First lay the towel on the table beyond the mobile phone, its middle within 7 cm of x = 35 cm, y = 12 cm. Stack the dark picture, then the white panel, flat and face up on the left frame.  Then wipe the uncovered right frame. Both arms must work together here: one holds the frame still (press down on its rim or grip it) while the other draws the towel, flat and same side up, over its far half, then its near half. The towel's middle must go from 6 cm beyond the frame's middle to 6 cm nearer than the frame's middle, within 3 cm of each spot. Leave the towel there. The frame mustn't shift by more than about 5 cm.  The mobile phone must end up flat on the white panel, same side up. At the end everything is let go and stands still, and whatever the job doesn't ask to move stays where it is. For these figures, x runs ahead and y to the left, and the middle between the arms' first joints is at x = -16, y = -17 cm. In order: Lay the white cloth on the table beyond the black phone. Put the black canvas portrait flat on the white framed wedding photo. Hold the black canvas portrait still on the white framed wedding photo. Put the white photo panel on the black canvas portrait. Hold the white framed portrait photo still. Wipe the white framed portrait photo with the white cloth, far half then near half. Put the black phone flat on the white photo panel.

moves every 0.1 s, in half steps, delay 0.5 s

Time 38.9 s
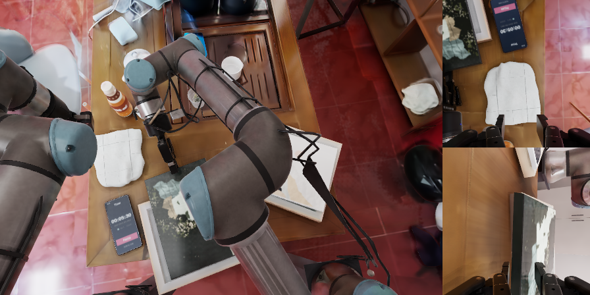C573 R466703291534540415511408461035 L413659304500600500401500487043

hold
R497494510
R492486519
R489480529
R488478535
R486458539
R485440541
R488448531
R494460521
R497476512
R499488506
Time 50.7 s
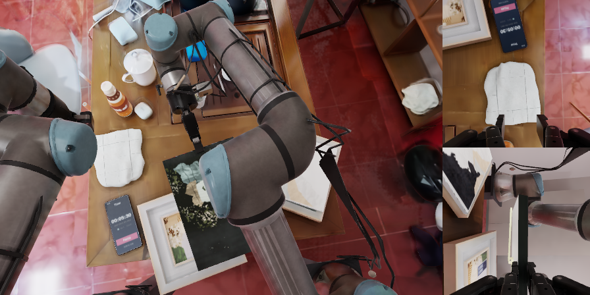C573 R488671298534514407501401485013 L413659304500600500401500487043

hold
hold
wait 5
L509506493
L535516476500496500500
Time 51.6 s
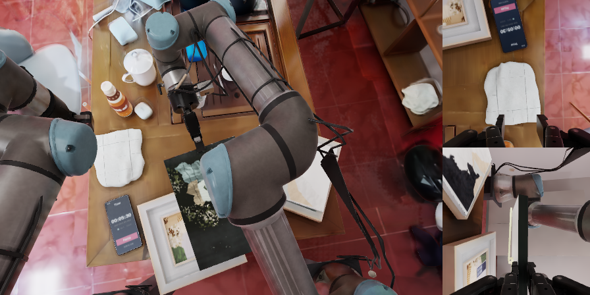C573 R488671298534514407501401485013 L413659304500600500401500487043

L571536446500492500500
L607558411502488500500
L635582374502484498500
L647606339502482498500
L646626311502480496500
L608604347502484496500
L593616337502484496500
L573624335502482496500
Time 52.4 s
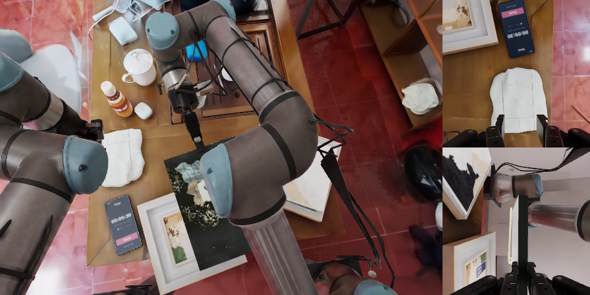C573 R488671298534514407501401485013 L421663299500600500401500484043

L559636330500482496500
L543638336500482496500
L526624358500484496500
L514598393500488498500
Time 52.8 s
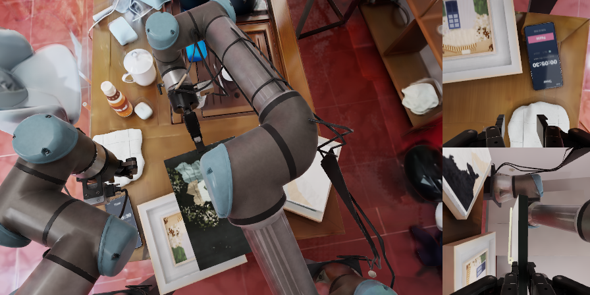C573 R488671298534514407501401485013 L438676279501600501403501477043

L506566430500492498500
L503540460
L500520480
L501510490
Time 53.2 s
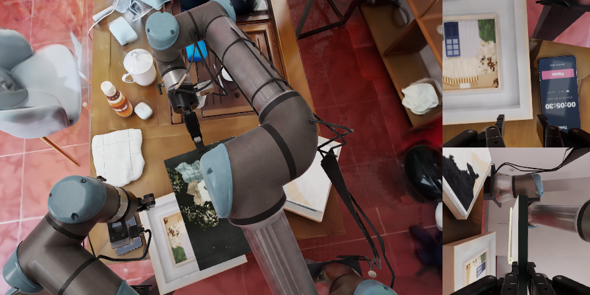C573 R488671298534514407501401485013 L445689262502600502405503470043

L500504496
hold
hold
hold
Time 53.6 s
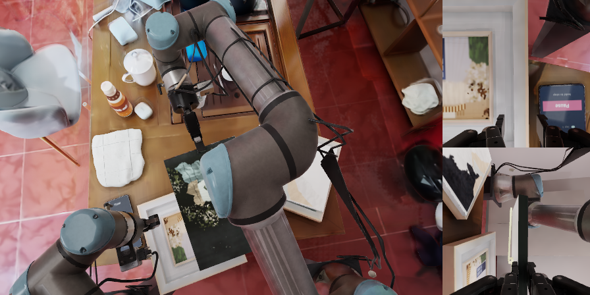C573 R488671298534514407501401485013 L447700250503600502406504466043

hold
L500506500
L500512500
L500516500
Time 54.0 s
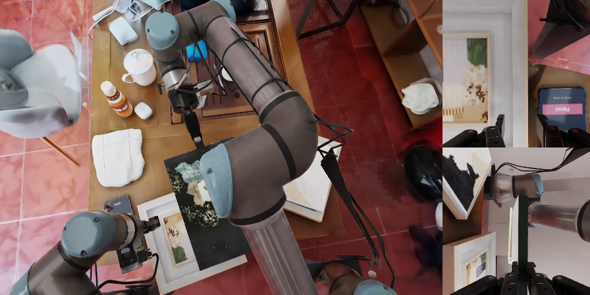C573 R488671298534514407501401485013 L447701249504600502406504465043

L500520500
L500520500
L500520498
L500518498
L500516498
L500514500
L500512500
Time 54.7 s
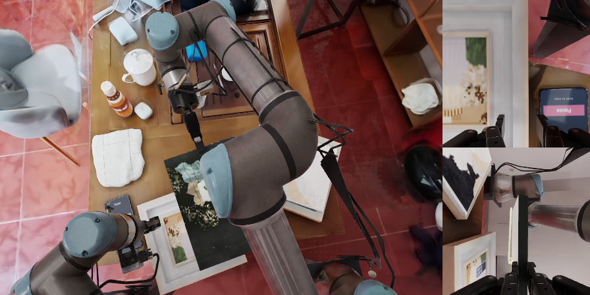C573 R488671298534514407501401485013 L447703249504600503406504465043

L500512500
L500512500
L500510500
L500508500
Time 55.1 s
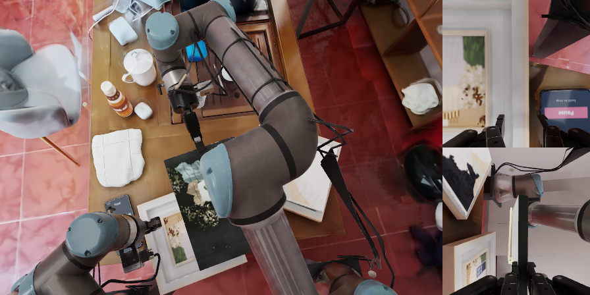C573 R488671298534514407501401485013 L447705249504600503406504465043

L500508500
L500508500
L500508498
L500508498
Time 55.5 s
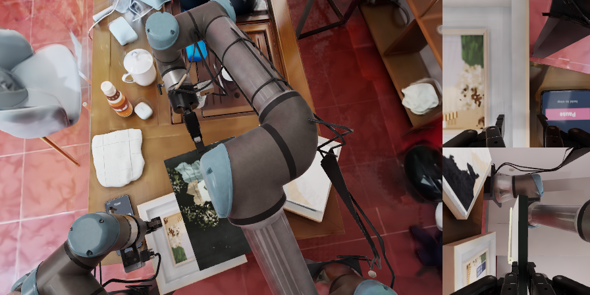C573 R488671298534514407501401485013 L447706249504600503406504465043

L500508498
L500510500
L500510500
L500510500
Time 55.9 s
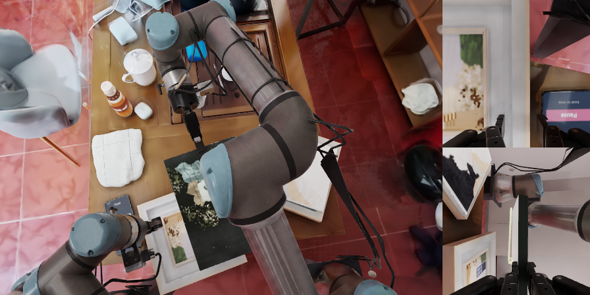C573 R488671298534514407501401485013 L447707249504600503406504465043

L500508500
L500504500
hold
hold
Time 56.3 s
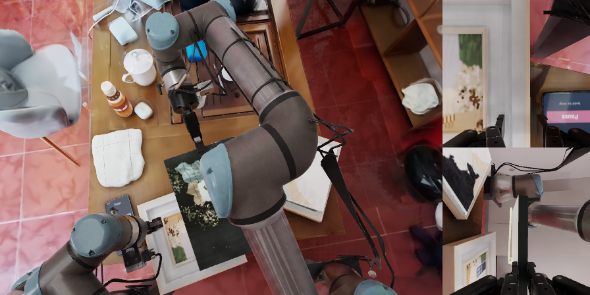C573 R488671298534514407501401485014 L447708248504600503406504465043

hold
L500500500500500502460
L500500500500500502460
L500500500500500500460
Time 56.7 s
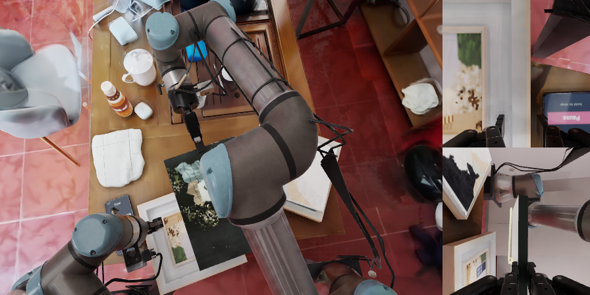C573 R488671298534514407501401485014 L447709248504600503406504465043

hold
L500500502500500500473
L500500502500500500476
L500500502500500500476
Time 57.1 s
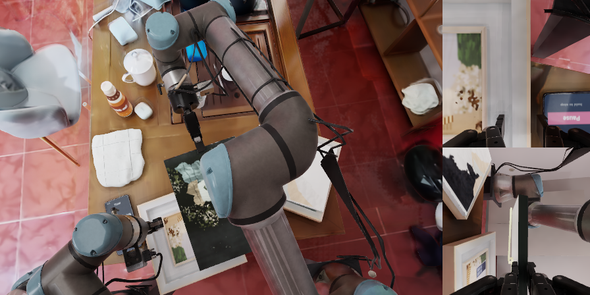C573 R488671298534514407501401485014 L447709248503600502406504465043

L500500500500500500476
L500500500
hold
hold
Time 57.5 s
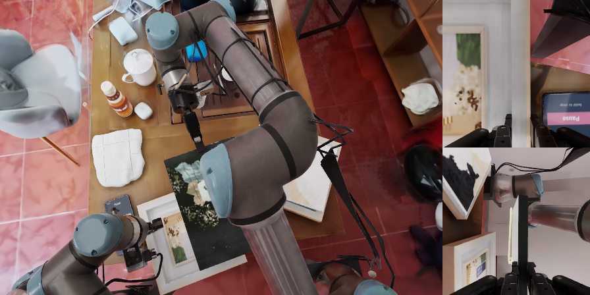C573 R488671298534514407501401485014 L447709248503600502406504465024

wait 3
L499498510
L496498518500498500490
L496498518
L496498522498496500490
L495498524
L495498524
L495500524500496500490
L495500524
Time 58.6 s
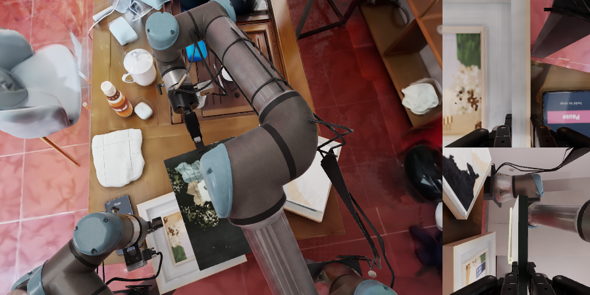C573 R488671298534514407501401485014 L447709249503600502406504465024

L496500522
L496500520500496500490
L496498518
L496498518
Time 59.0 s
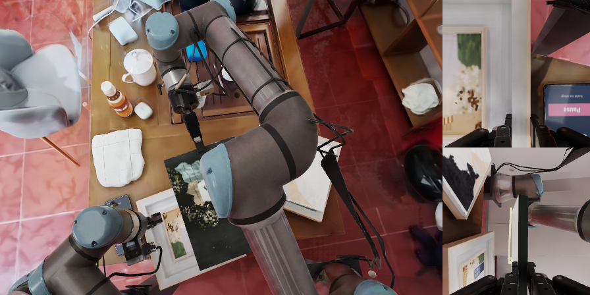C573 R488671298534514407501401485014 L447709252503600502407503464024

L496498516
L496500514
L498500514
L499500512498498500490
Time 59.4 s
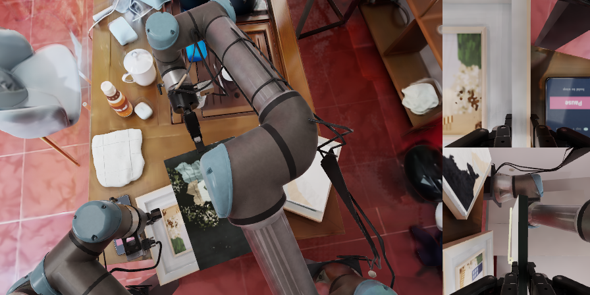C573 R488671298534514407501401485014 L446709254503600502407504463024

L499500510
L499500510
L499500508
L497500508
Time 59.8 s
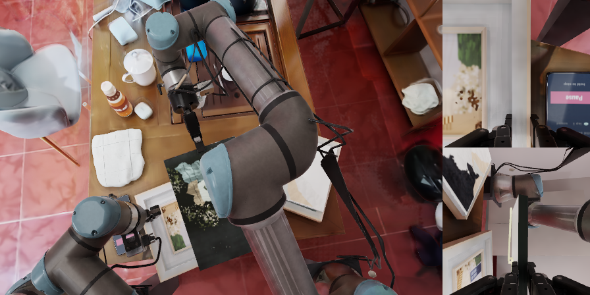C573 R488671298534514407501401485014 L446709256503600502408503462024

L497500508
L497500508
L499498510
L499498510
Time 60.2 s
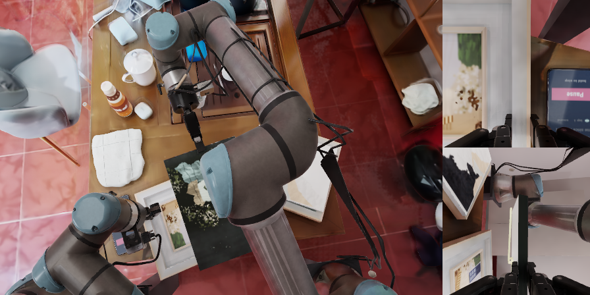C573 R488671298534514407501401485014 L445709257503600501408503461024

L499498510500498500490
L499500508
L499500508
L499500506
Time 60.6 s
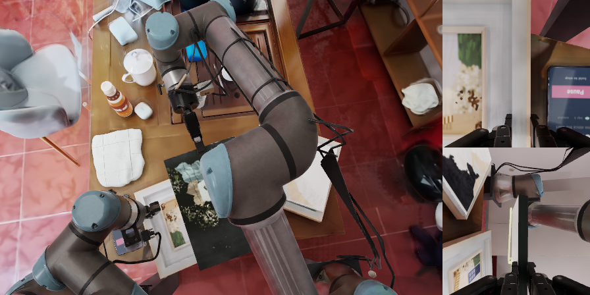C573 R488671298534514407501401485014 L445709258503600501408503461024

L500500504
hold
hold
hold
